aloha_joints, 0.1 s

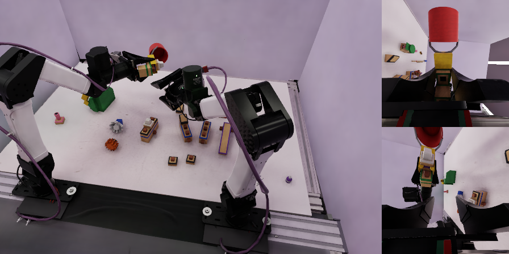R joints 35 86 44 27 -10 71, 337 -3 199, 70 68 -24, 3 -36 -93, 61. L joints -21 101 53 45 20 -95, 441 52 234, 78 -63 -4, 8 4 100, 39. Camera -346 -219 727, 70 11 -71, 15 -99 0
[-0.358, 1.755, 0.929, 0.788, 0.356, -1.655, 0.42, 0.605, 1.494, 0.772, 0.469, -0.172, 1.241, 0.66]

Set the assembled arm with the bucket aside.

[-0.363, 1.750, 0.895, 0.840, 0.293, -1.668, 0.29, 0.670, 1.523, 0.815, 0.551, 0.021, 1.389, 0.66]
